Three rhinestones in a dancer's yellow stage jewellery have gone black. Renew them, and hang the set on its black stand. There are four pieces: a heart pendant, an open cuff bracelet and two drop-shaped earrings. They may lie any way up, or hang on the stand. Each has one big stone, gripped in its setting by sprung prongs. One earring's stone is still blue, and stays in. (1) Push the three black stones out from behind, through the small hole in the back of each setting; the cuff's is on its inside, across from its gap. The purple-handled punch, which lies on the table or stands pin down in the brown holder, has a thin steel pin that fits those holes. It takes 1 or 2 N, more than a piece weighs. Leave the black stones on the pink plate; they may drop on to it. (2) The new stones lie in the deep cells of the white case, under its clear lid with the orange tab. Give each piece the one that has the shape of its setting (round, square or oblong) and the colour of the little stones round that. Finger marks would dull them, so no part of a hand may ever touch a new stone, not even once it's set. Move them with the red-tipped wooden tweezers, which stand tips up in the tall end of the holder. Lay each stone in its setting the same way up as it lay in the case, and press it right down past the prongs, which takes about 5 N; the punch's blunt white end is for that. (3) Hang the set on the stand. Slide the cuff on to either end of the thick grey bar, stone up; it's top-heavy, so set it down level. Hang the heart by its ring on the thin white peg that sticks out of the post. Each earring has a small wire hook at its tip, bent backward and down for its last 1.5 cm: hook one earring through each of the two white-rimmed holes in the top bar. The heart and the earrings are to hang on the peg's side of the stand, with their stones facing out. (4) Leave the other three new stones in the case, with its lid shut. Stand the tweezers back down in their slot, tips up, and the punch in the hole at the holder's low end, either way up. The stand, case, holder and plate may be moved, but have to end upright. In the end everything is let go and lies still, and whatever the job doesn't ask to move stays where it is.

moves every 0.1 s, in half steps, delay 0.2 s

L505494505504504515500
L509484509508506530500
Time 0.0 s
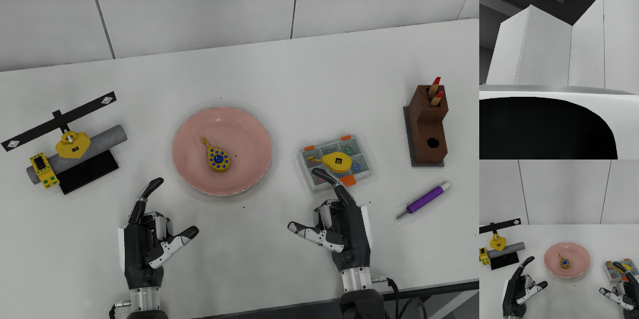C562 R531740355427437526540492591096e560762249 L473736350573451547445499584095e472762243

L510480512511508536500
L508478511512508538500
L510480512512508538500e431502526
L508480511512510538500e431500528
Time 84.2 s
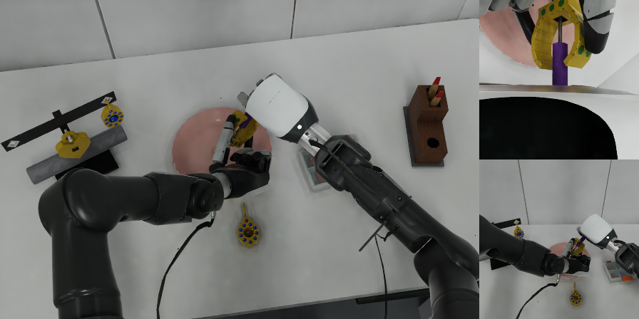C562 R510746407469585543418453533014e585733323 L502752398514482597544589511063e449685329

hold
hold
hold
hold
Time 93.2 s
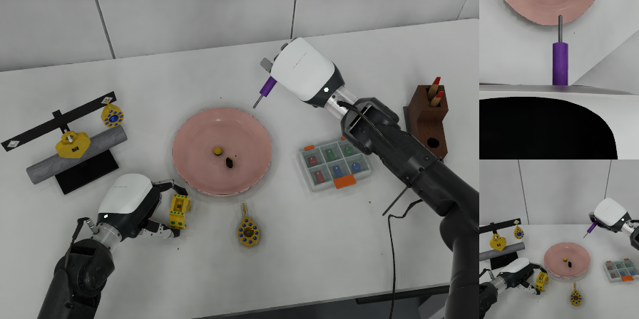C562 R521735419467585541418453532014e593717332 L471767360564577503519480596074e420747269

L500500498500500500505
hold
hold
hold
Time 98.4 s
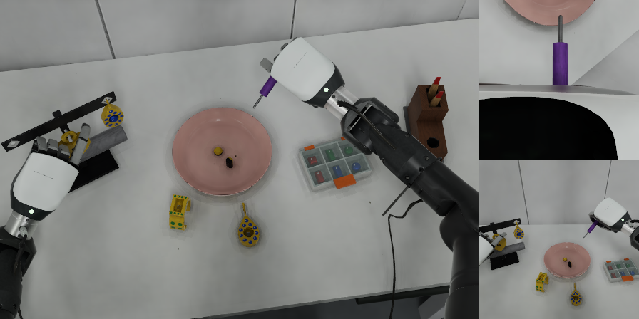C562 R521735419467585541418453532014e593717332 L424744386502546589561429535085e408732279

hold
hold
hold
hold
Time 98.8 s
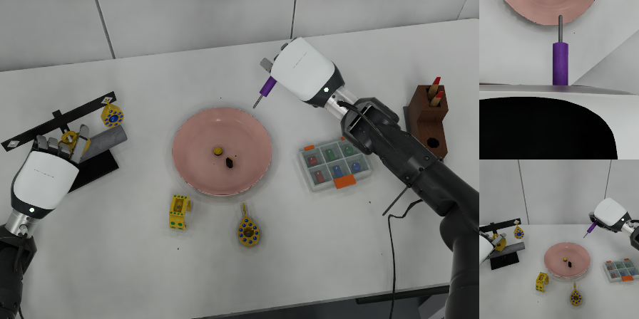C562 R521735419467585541418453532014e593717332 L424744386502546589561429535074e408732280

L500500500500500500486
L500500500500500500486
hold
hold
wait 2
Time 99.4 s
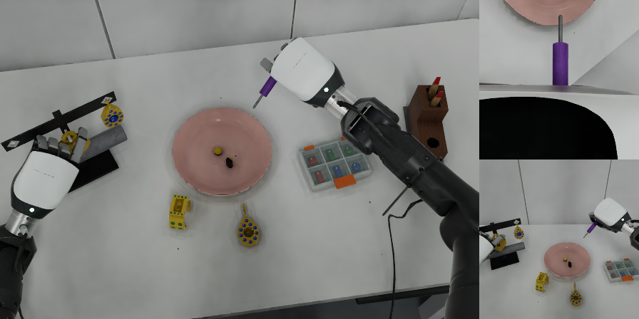C562 R521735419467585541418453532014e593717332 L424744386502546589561429535061e408732280

L500500500500500500485
L500500500500500500485
L500500500500500500487
L500500500500500500487
L500500500500500500487
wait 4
L500494498
L503488496
L506490487
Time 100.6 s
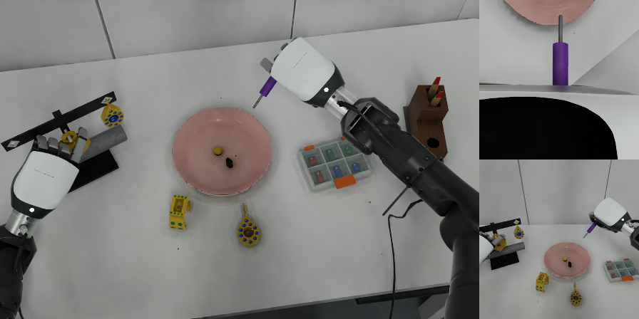C562 R521735419467585541418453532014e593717332 L424744386502546589561429535060e408733279

L512496478
L510500473
L513502472
L513502468
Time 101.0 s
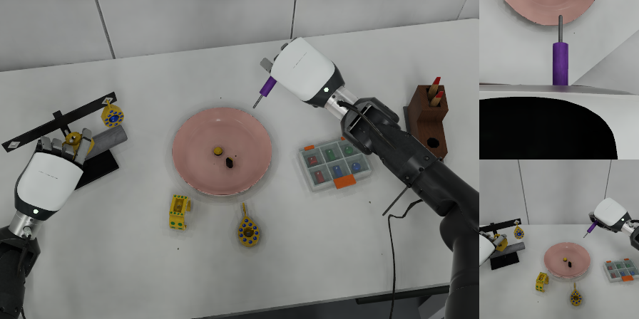C562 R521735419467585541418453532014e593717332 L426743383503546589561429535060e407733276

L513502468
L519504469496500499490
L527502472492502497490
L549506485481504491490
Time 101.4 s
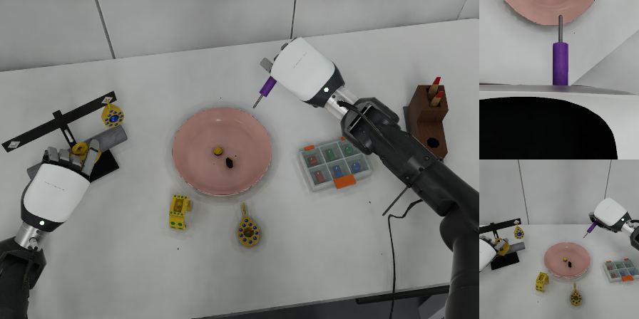C562 R521735419467585541418453532014e593717332 L431744378504548588561429536060e406735271

L563510500472506485490
L548502502483506491490
L551500510483506491490
L562506518474506488490
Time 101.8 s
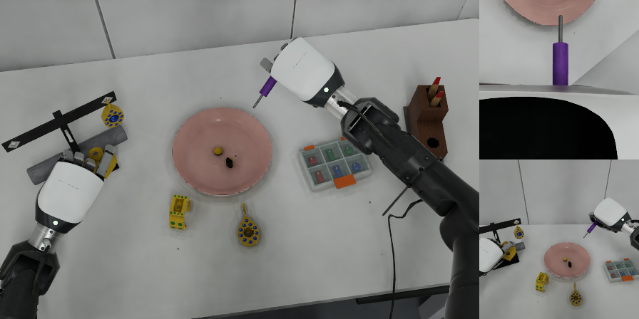C562 R521735419467585541418453532014e593717332 L439746377508559580558431545060e406735270

L556500515481506491490
L562496518481506491490
L567504525471506489490e511486548
L555498521481506493490e505484543
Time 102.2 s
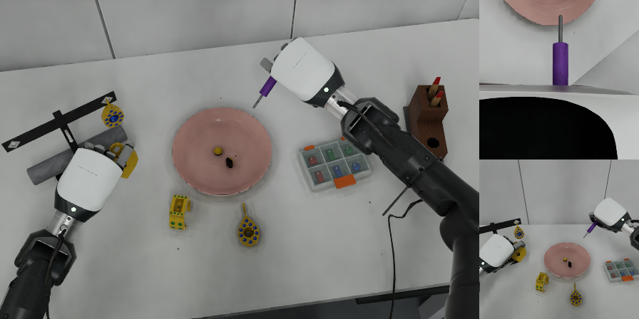C562 R521735419467585541418453532014e593717332 L448749380514572569553436556060e408735274

L555494527483504493490
L558500533473502490490
L550496528481502493490
R500496488514496498490 L556496529481502495490
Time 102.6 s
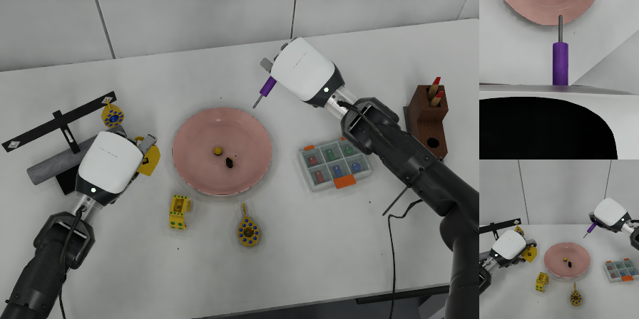C562 R521735419467585541418453532014e593717331 L458751384520582553551445566060e411734282

R502488476529492494490 L562506532469502491490
R501496478519494495490 L547500526481502493490e521480550
R501506478517492495490 L550494530481502495490e526478555
R498500473530490492490 L556502533471500493490
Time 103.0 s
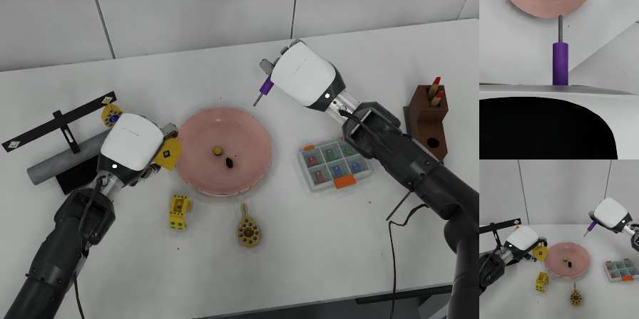C562 R521732416468580551416451523014e595718330 L468753388525589538549454574060e417732292

R495500469534488491490 L565502539465498492490
R491508468532486489490 L573498538465498492490
R489506468530486489490 L572498534465498492490
R487504470530486489490 L570498529465498492490
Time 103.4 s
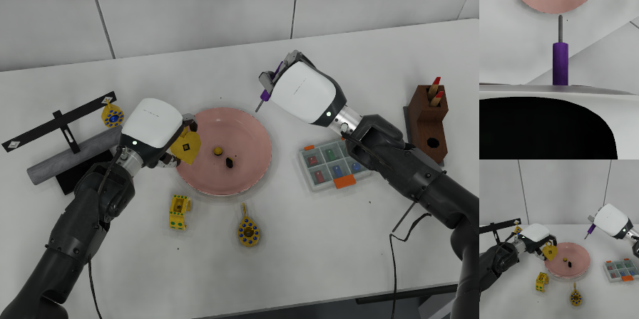C562 R520730411467568566412453504014e597720328 L477757393528595515546473585060e424728303

R483502469532484489490 L567498523465496492490
R479502466532484491490 L566498518463496492490
R475500464530484491490e492526489 L567498511463496492490
R470500461526484490490e490528486 L562498508466496495490
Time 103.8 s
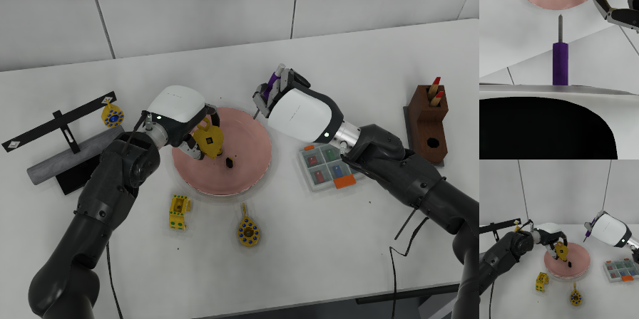C562 R517728405464553577409462484014e597721327 L488759396533594490542494591060e436722314

R480500475512490498490 L546492505480498497490
R485504481506494499490 L538492500480498497490
R484508483507494497490 L533496495479498495490
R482510483506494499490e486526488 L531500497480498497490
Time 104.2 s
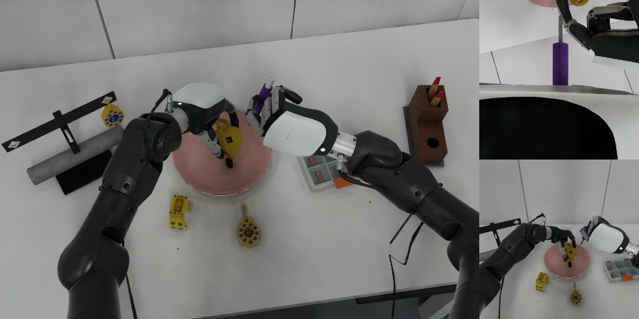C562 R513729400461545581409470473014e596725325 L497760396536589474540511591060e447716320

R486510486504496499490e484530485 L529496496484498498490
R493516493 L520494499492500497490
R497518495 L512494502
R493520495 L504496501
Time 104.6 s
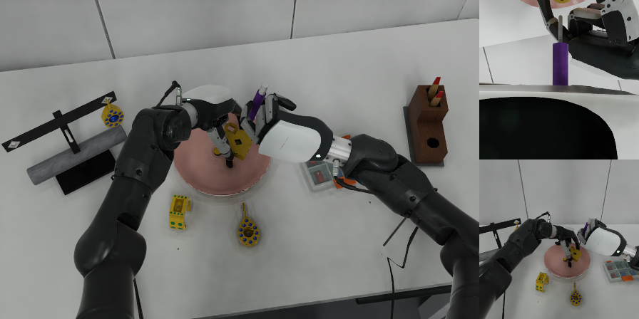C562 R511729398459541581409472469014e594727324 L501760395538586465539520590060e452713323

R495522495
R495520495e482528487
R495514495e482528485
R498510498
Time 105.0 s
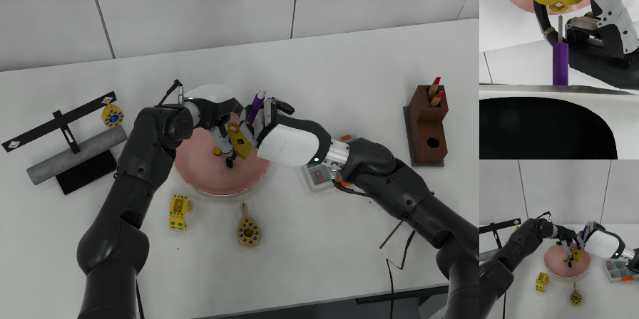C562 R510732397459541582409473468014e593729323 L501760395538585465539520590060e453712323

R500506500
R498506498
R496506497
R498506498
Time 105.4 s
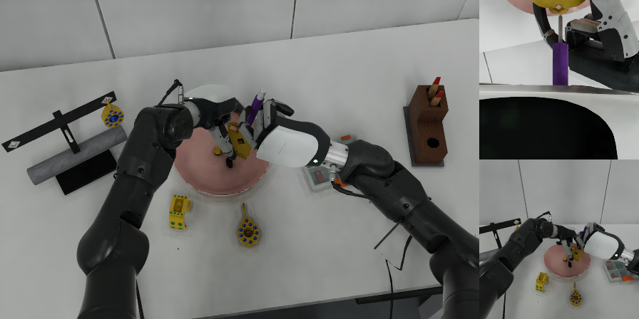C562 R510732398459541581409472469014e591732322 L501760395538585465539520590060e453712323

R498506498
R498506498
R496506497
R497516493502500498490
R496526489
R496528489
R493528491500502498490
R493522493e482524485
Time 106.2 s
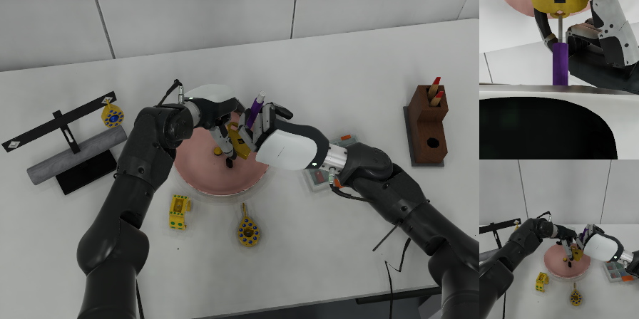C562 R509735397460541582409473469014e590734321 L501760395539585465539520590060e453712323

R495520495e480526485
R496516497
R498518498
R496518497
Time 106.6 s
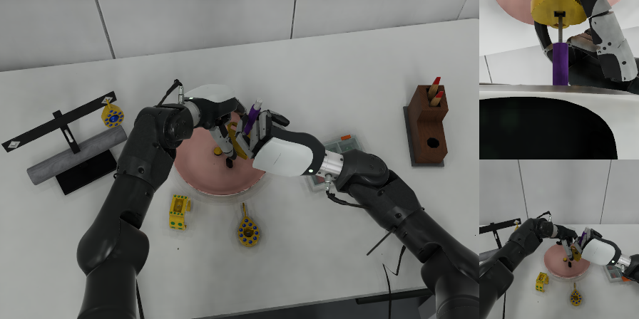C562 R509738396461540583408474469014e588736319 L501760395539585465539520590060e453713323

R494518497
R495518495e481518489
R495518495e480520487
R496512497
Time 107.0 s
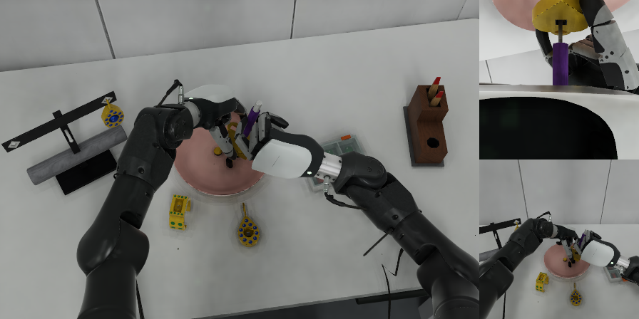C562 R508740396461540583408475469014e587738318 L501760395539585464539520590060e453713323

R498510498
R498506498
R499506496
R499506496
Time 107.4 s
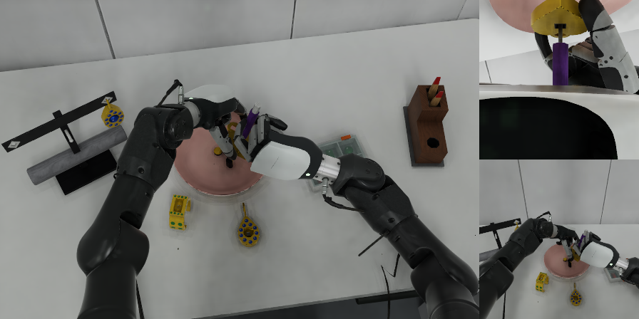C562 R508741396461540583408474470014e586739317 L501760395539585464539520590060e453713323

R498506498
R498506498
R498506498
R504488499500498500490
R510470500
R514456500
R516448502502498500490
R516448502504496501490
R517448505
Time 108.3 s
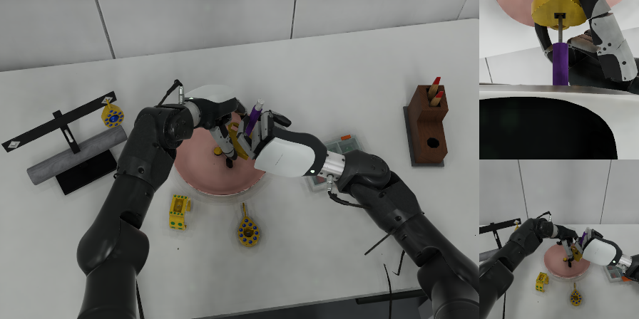C562 R510735395459540582409474468014e589737318 L502760395539585464539520590060e453713323

R540474504502512498490
R564494504503526496490
R563512500499524496490
R565520496497526495490 L500496498502498486490
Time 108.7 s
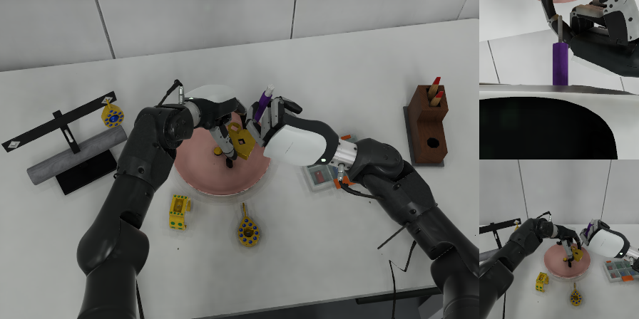C562 R517727397466538586407475474014e594736317 L501760395539585464539520590060e453713323

R569514497499530496490 L501492496504496472490
R556512495498522498490 L499500492504496476490
R557514495496524497490 L488502488502492476490
R567514498497532495490 L495490483503492468490
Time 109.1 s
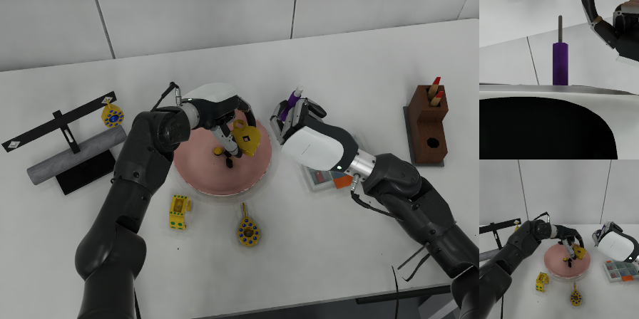C562 R529730397482540590403477491014e601738310 L503758395549581467540512591060e450716321

R551512496496524497490 L494496487501494478490
R550512494496524497490 L491496482502492476490
R563512496497532493490 L497482477503490466490
R547510495497522495490 L495490481501494478490
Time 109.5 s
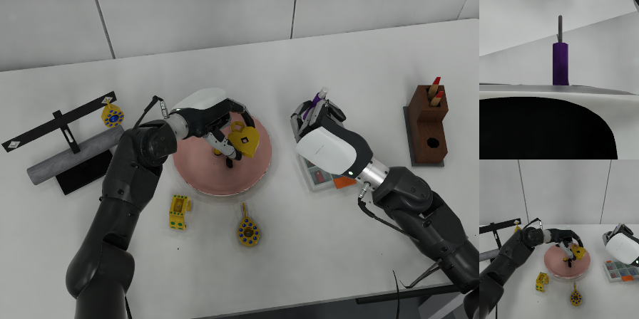C562 R539731398501541591403479510014e605740304 L504755393565571472538502593060e446724316

R546510493496522497490 L492496476499492478490
R559510495495532495490 L496480471499490467490
R572512495493538495490 L499468465502488462490
R570510493495536493490 L498474461500486464490
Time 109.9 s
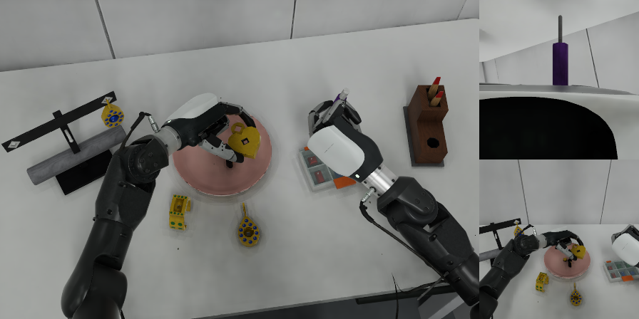C562 R551732398520543588406483530014e607742300 L504749389579556477532493595060e443732309

R568508490495536493490 L501472458500486462490
R568508490493538495490 L503470456500486462490
R568506490493538495490 L507470455500486462490
R564504490495536493490 L512468451500488462490
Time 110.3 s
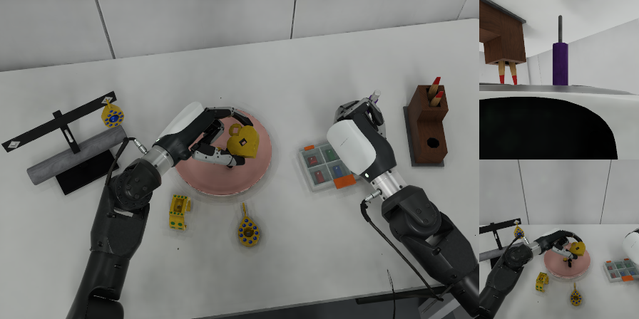C562 R566733397545544577417489555014e607744297 L503741384593535488519485597060e443742299

R564504490495536493490 L514466452500488460490
R565504488493538495490e508488511 L514464452500486460490
R567502488493538495490e514482516 L514464450500486460490
R564496492495534491490 L516462450500486460490
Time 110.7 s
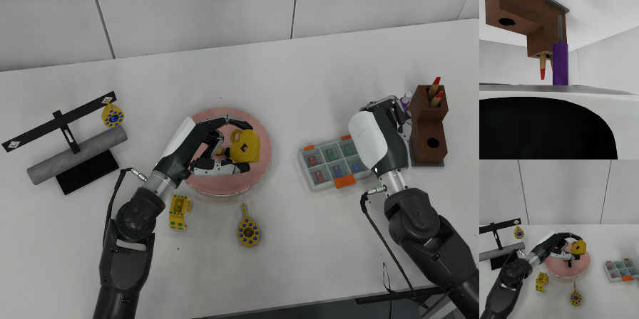C562 R580735395566546559435495576014e607744296 L504733376599510498504479598060e449751287

R562492492495532491490 L516466452498486461490
R556496491495530493490 L517470456500490464490
R542496492497524495490e515476521 L513478466498492471490
R527502496498516498490e521474520 L513480472500492476490
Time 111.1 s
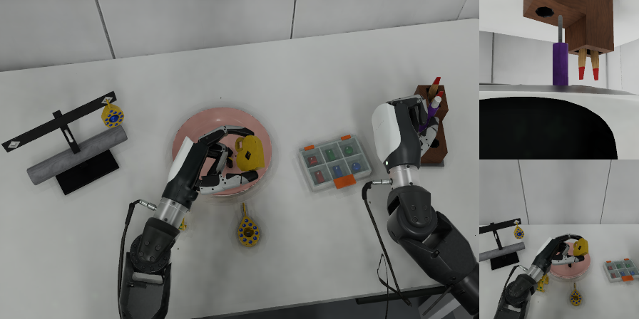C562 R592734393580543541453502589014e608742299 L506725368599486507490479597060e458757276

R518502499501508496490 L510478473500492476490
R516506499501508496490 L510480475499494478490e523508469
R515508496498508498490 L510484477501496482490e510506473
R510508498 L507492483502498490490
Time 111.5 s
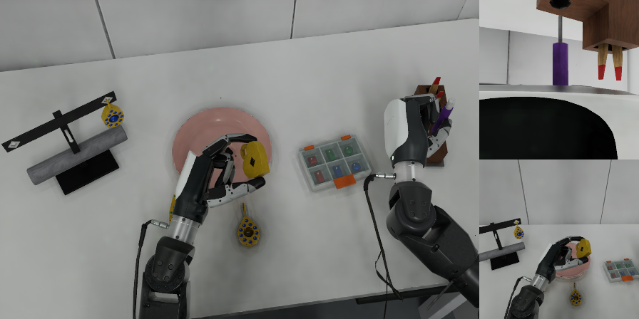C562 R596735393584542534461503592014e610740301 L507721364595471513481482596060e466759269

R504510499e508492503 L504498490
R502514498e508492501 L503498494
R502516498 L503496496e480500501
R502516498 L503494496e475500504
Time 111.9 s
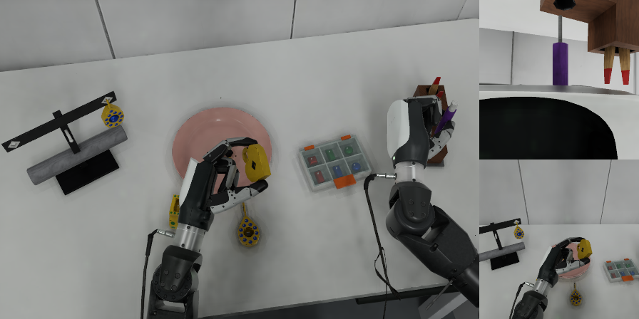C562 R597737392585542532463504593014e610739301 L508721363594468515479482596060e466760267

R502514498 L503498496
R500510498
R500506498
R498504498 L498498498
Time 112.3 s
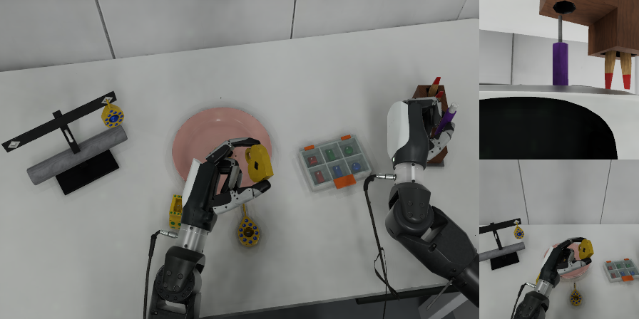C562 R598738393585542532464503593014e610739301 L509721362593467514479483596060e465760267

R498504498 L498498498
R500504498 L500498498
R500504498
R498504498
R498504500
R500506498
R498504498
R498504498
R500504498
R500504498
R498504498
R498504498
R500504498
R500504498
R498504498
R498504498
R498504498
R500504498
R500504498
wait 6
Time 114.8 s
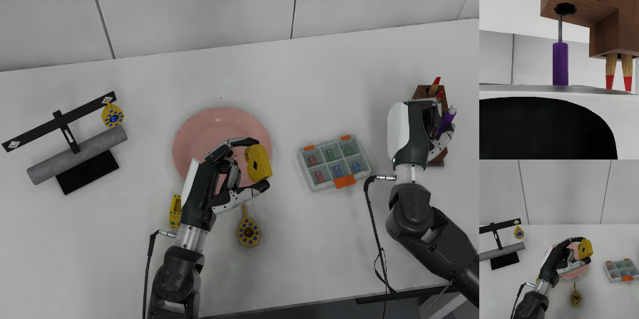C562 R598738392585542532464503593014e610739301 L508720362593466514479482596060e464760267

R499500504502500500490
R501498506506500503490
R501500504
hold
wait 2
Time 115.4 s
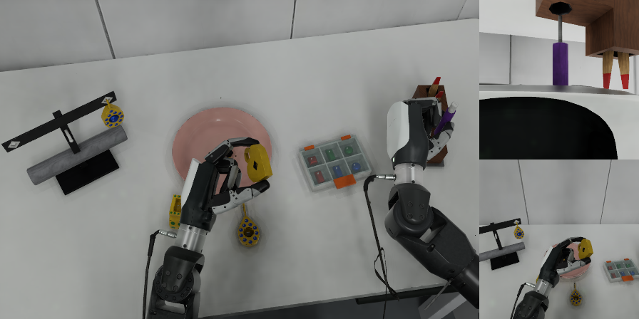C562 R598738393584542533463501593014e610740301 L508720362593466514479482596060e464760267

hold
R502504500
R504506501
R504512501
R504516501
R502522500
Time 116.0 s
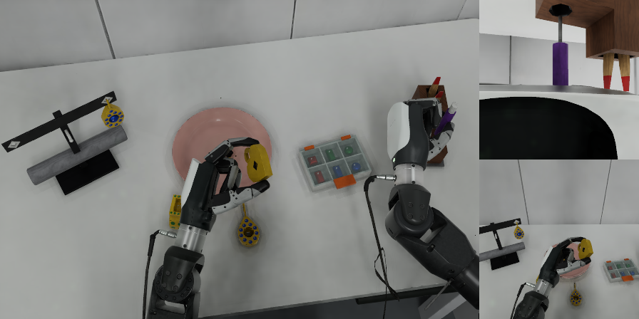C562 R599739393584542533463500593014e610740300 L508720362593466514479482596060e464760267

R500526498
R498532498
R500534498
R500528498
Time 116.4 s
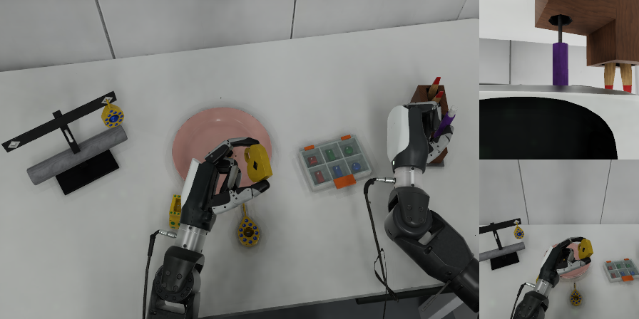C562 R599743393584542533463500593014e609741299 L508720362593466514479482596060e464760267

R500522500
R500518500
R500518500
R500516500e503496505
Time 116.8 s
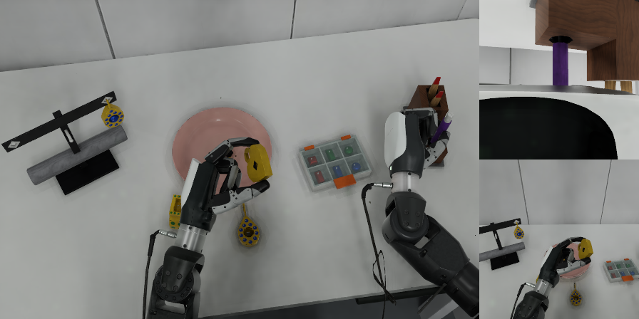C562 R599748393584542533464500593014e608743298 L508720362593466514479482596060e464760267

R500516500e503494505
R500518500
R502512500
R502506500
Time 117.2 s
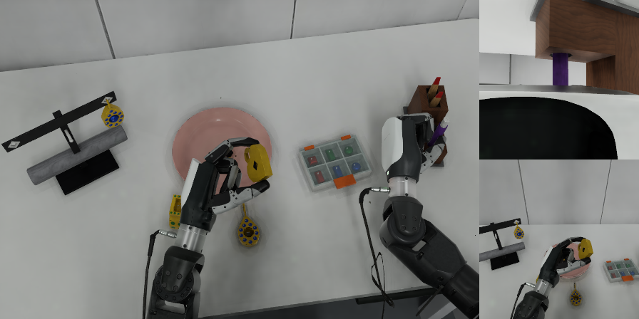C562 R598751393584542533463501593014e608743298 L508720362593466514479482596060e464760267

R504502501
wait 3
R502502498500502500514
R502502498500502500509
hold
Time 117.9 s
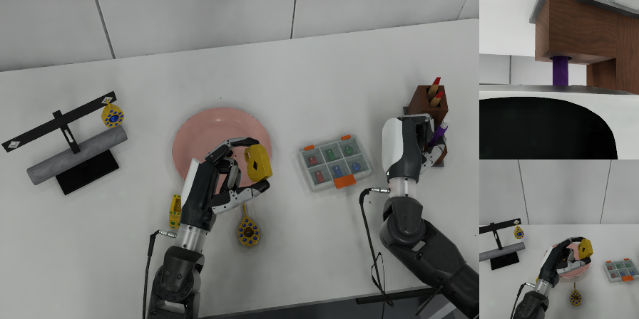C562 R599752393584542533463500593014e608743298 L508720362593466514479482596060e464760267

hold
hold
hold
R500500500500500500521
R500500500500500500521
